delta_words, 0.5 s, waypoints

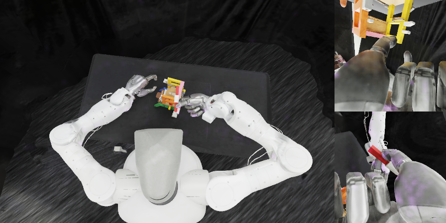R 36 909 311, -96 6 -28, 5 -92 -38, 10, tips -39 -86 194, -39 -102 194, -24 -78 98, -3 -82 92, 18 -87 80. L -77 1058 491, 74 60 31, 4 -50 87, 31, tips -46 73 197, -45 112 197, -25 75 101, -5 78 96, 15 80 86. Camera 1288, -1 96 30, 100 1 0

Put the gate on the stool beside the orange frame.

R left 27 up 9 away 8 tipnear 5 cw 6 close 10t500500500r500500500 L right 0 open 2t500501500i500500500l500500500
